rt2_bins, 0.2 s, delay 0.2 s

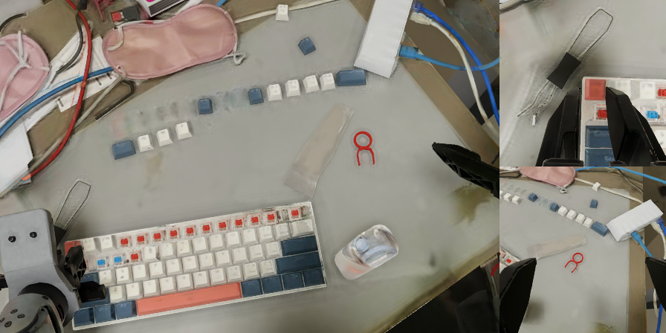R 244 -269 188, 72 35 -59, 41 -91 -5, 82. L 274 161 39, 57 -13 -81, -14 -99 6, 19. Camera 118 -5 715, 27 -9 -96, -31 -95 0

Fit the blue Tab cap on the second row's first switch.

0 128 128 128 128 128 128 0 129 128 135 128 121 129 198
